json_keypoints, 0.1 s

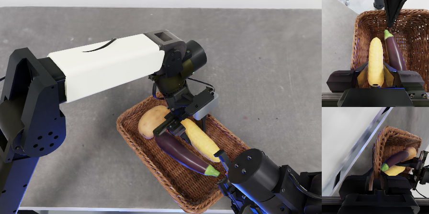R 140 -142 91, 40 33 -85, 65 56 52, 9. L 260 -89 79, -33 -41 -85, -68 73 -9, 38. Camera -33 -22 617, 57 2 -82, 4 -100 0
{"right": {"points": [91.3, -181.7, 193.1, 130.1, -149.9, 83.1, 149.0, -133.6, 98.4]}, "left": {"points": [299.4, -40.4, 181.0, 240.0, -68.1, 76.3, 279.5, -110.5, 81.3]}}

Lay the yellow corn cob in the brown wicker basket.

{"right": {"points": [91.5, -181.6, 193.7, 134.9, -145.9, 87.2, 147.7, -135.0, 98.0]}, "left": {"points": [299.8, -39.8, 179.5, 244.9, -72.0, 75.6, 273.5, -102.7, 78.5]}}
